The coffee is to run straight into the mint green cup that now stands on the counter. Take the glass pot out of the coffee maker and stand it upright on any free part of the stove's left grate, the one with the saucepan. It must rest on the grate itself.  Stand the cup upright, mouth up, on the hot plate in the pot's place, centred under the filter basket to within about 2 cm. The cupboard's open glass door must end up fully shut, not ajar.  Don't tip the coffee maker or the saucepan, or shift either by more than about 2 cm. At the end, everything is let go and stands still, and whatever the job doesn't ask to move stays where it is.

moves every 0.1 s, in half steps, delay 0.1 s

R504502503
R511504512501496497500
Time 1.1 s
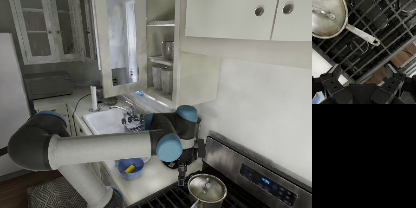C521 R526644414497600500485500401085

R525510525501490493500
R536514540503482489500
R546522554504478486500
R551526570505474484500
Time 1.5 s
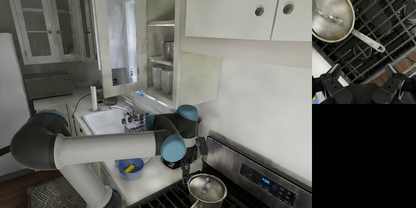C521 R532646420504600502494502400085

R554532584505470481500
R551536600507466480500
R547538613508464477500
R539540627508462477500
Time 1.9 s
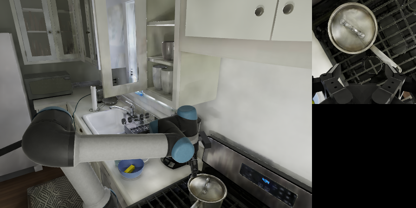C521 R541650435515599507512506401085

R527542636509460475500
R515546643510458474500
R500546649510456474500
R485544650511456475500
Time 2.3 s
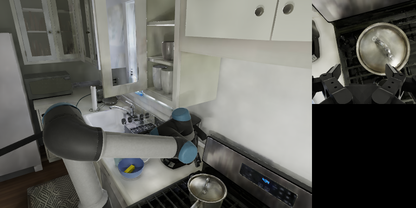C521 R547657464530593521541507409085

R471544649511458475500
R456542643514460476500
R442542635514460476500
R434538624513462479500
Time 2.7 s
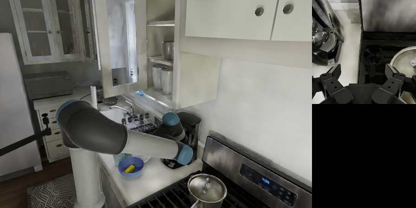C521 R541664491538584539565506424085

R427536612512464480500
R425534596511468483500
R425532583512472484500
R431528566509476488500
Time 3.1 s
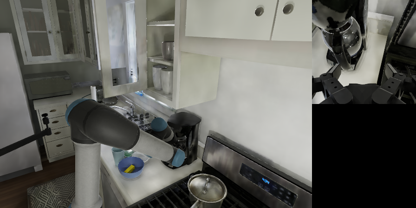C521 R528668510538575553580502439085

R441524551508482489500
R453520535505486493500
R470516519503492496500
R483512507
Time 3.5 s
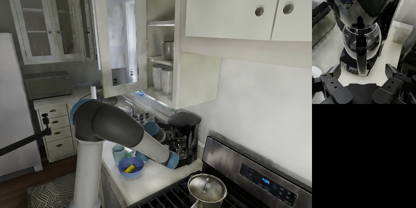C521 R520670518537570561585500447085

R493510499
R495508498
R496508497
R496508497
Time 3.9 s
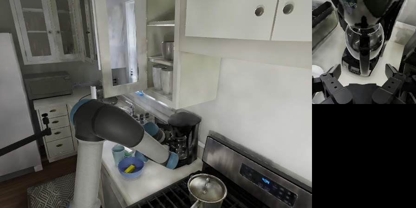C521 R520671518537570561585500448085

R497506499
hold
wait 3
R516508521
R550524569
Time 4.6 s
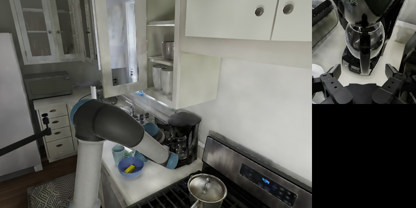C521 R520672519537571560585500448085

R577544610
R571546603500502500500
R536526553
R510506515
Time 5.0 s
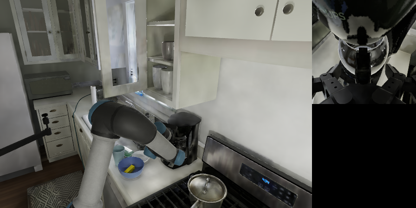C521 R531679535537571560585500447085

hold
R501496502
R501496502
R501496502
R501496502
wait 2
R500498500500500500460
R500498500500500500460
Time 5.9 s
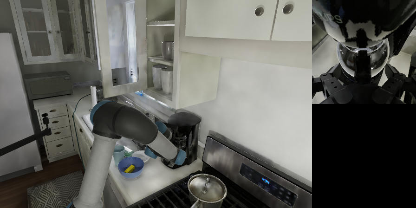C521 R531679535537571560585500447085

R500498500500500500460
R500498500500500500460
R500498500500500500460
R500498500500500500460
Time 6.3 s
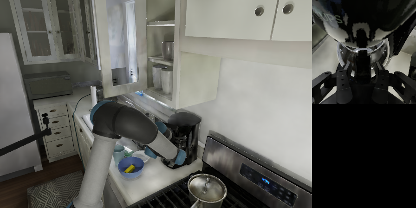C521 R531679535537571560585500447036

R500498500500500500464
R502500499500500500473
R502500499500500500473
R500500500500500500473
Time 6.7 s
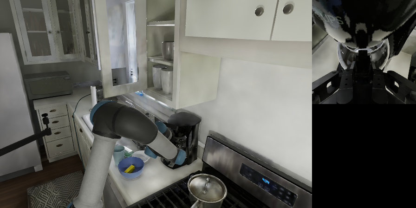C521 R531679535537571560585500447027

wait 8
R492492493
R483486486
R476488481
R475494480
R472500479
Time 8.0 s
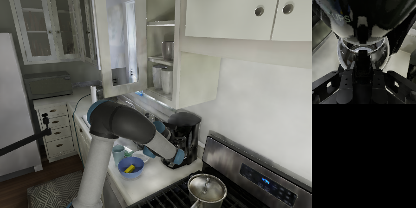C521 R528677532537571560585500447027

R472498479
R475498484
R477498483
R474498482
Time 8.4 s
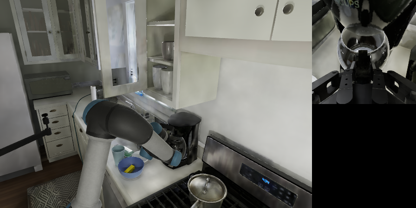C521 R524677529537571560585500447027

R472498479
R471498482
R475498484
R475498484
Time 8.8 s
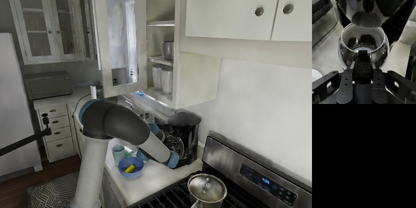C521 R519677525537571560585500447027

R474498482
R472500479
R472500479
R476502481
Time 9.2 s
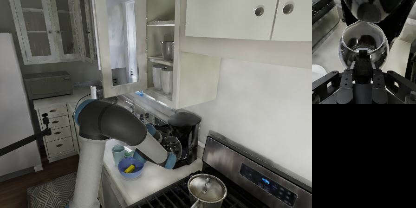C521 R515677522537571560585500447027

R477496483502502499490
R476492481
R475486480500504500490
R475486480500504500490
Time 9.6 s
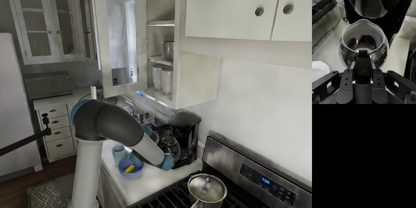C521 R511676519538571560584500446027

R475486480500506500490
R477488479
R460466461500510500490
R444444440500518500490
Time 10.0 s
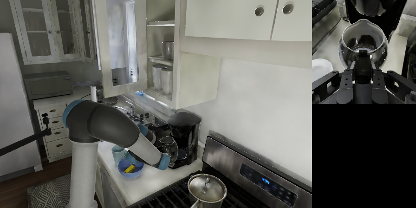C521 R507673514540571558582500443027

R434432431500522500490
R440438437500520500490
R463466463500510500490
R483486486
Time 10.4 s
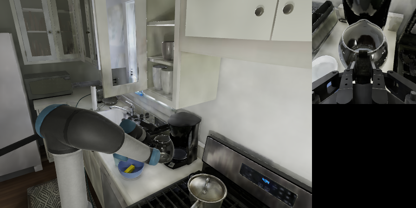C521 R496661503547571553574500433027

R498502501
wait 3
R500504496500502500490
R498508485499508503490
R498514471497518506490
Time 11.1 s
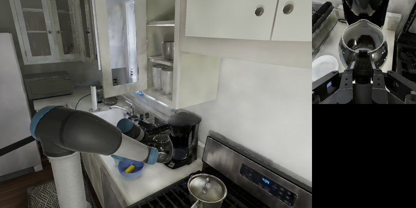C521 R496662502548571552573500432027

R496520456494528510490
R496522440495536512490
R496524427495542512490
R495524416494546510490
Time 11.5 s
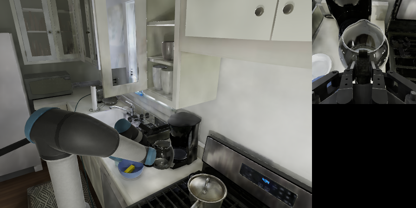C521 R496666492552576539557503418027

R494522407495550507490
R493518401495552503490
R495514400496552500490
R495510400495550496490
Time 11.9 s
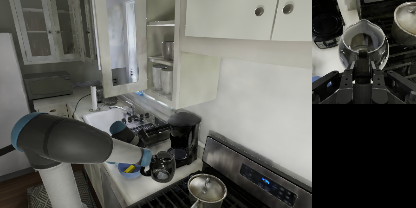C521 R495669477558579520531501405027

R497506403498546492490
R497500408499542489490
R497496417500538488490
R497494429499534487490
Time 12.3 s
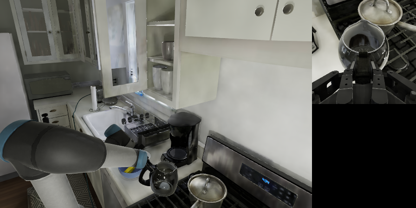C521 R494670458566576499500499400027

R497494442500526488490
R499496457501518490490
R501498472502510495490
R499500487500504496490
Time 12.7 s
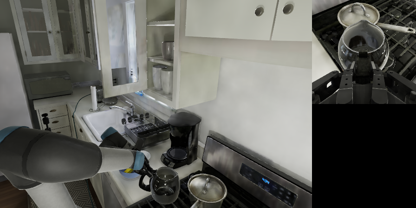C521 R494669450570571490486500401027

R500498496
hold
hold
hold
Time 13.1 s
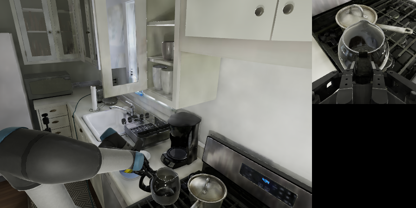C521 R494669449570571490486500401027

R499510498
R499520498
R500528500
R500526500
R500524500
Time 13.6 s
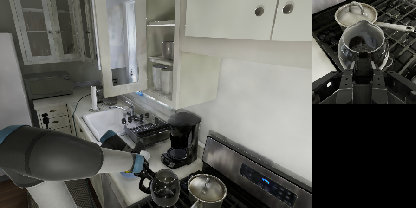C521 R494673449570571490486500401027

R499520498
R500518500
R502514499
R502514499
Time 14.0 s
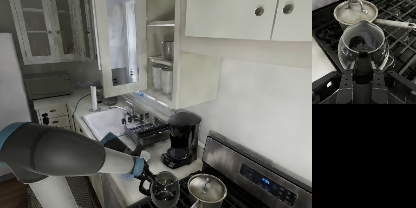C521 R494676449570571490486500401027

R499514498
R499514498
R500512500
R502512499
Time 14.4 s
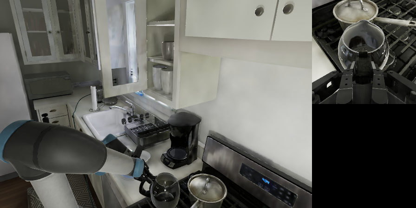C521 R494678449570571490486500401027

R502512499
R501512497
R500510500
R500510500
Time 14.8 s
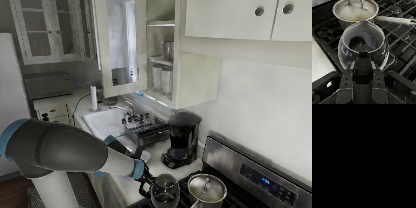C521 R494680449570571490486500401027

R502508499
R501508497
R501508497
R500508500
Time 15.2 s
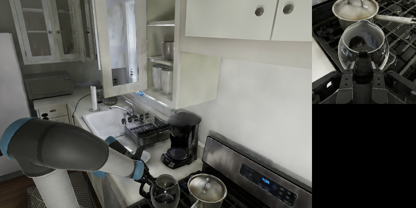C521 R494681449570571490486500401027

R500508500
R500508500
R500508500
R500508500
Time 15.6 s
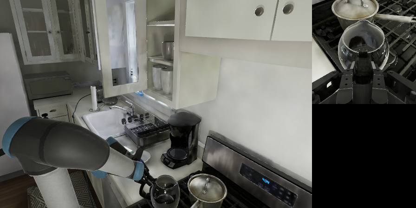C521 R494681449570570490486500401027

R499508498
R499508498
R499508498
R499508498
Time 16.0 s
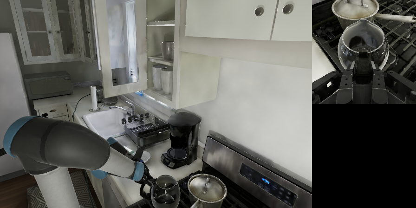C521 R494682449571570490486501401027

R499506498
R499506498
R498506497
R498506497
R498506497
R499506498
R499506498499500503515
R499506498499500503515
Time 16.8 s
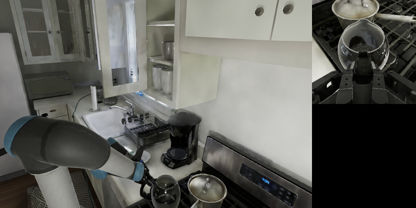C521 R494682449571570490486501401027

R498506497498500501515
R498506497498500501511
R499504498
hold
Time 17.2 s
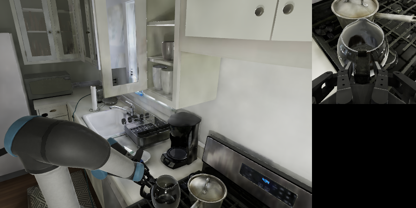C521 R494683449570571490486500401042

hold
hold
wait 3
R479480503500500500540
R460462506500500500540
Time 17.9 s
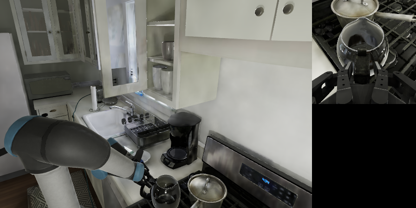C521 R493682449570571490486499401042

R433436512500500500540
R421424514502500499531
R416420514502500499519
R423426513502500499507
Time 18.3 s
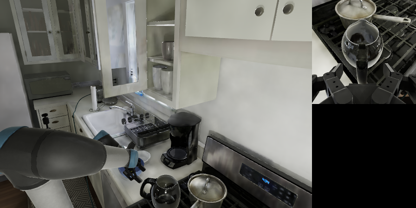C521 R480670451570571489486499401084

R455454509
R480480504
hold
hold
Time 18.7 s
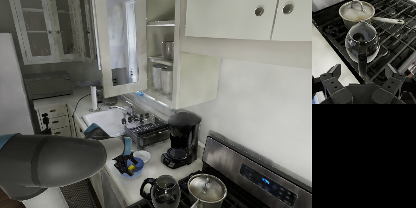C521 R474665452570571489486499401085

R498496508
R492492527
R482486558499498498500
R470484590497498495500
R456484618497496490500
R443490640497496490500
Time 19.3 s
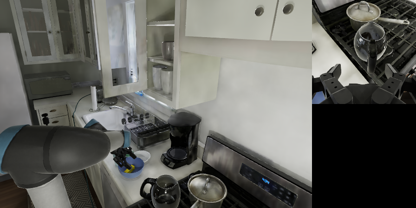C521 R471662463572569489486498401085

R425502654496494489500
R408518663498494488500
R390536664498492485500
R375552661498492485500
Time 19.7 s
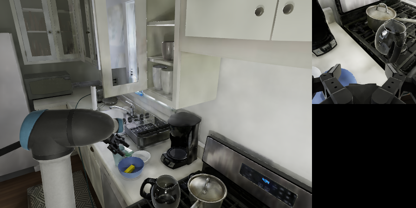C521 R454664496578562491490498401085

R363568649497490483500
R358582632500490484500
R358592611503488485500
R364596589501490486500
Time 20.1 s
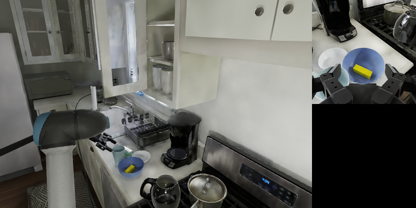C521 R429678521584554496496498400085

R378592568502490487500
R396582548501492490500
R422564532502492492500
R451542518502494495500
